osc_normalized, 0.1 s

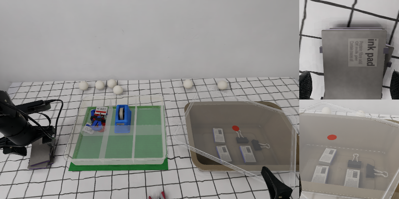R 177 -274 145, 94 10 -33, 12 -99 3, 100. L 300 375 40, 10 3 -99, 31 -95 0, 73. Camera 13 18 546, 69 2 -73, 0 -100 -3

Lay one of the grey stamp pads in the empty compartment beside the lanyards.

[0.000, 0.000, 0.000, 0.000, 0.000, 0.000, -1.00, 0.001, 0.002, -0.004, -0.002, 0.003, -0.002, -0.36]
